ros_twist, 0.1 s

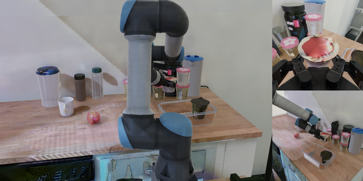R 568 -147 157, 57 -66 -49, -76 -66 0, 70. Camera -929 338 710, 92 -19 -35, -20 -98 0

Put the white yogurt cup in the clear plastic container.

twist: {linear: {x: -0.215, y: -0.072, z: -0.043}, angular: {x: -0.05, y: -0.04, z: -0.06}}
gripper: {position: 0.030}
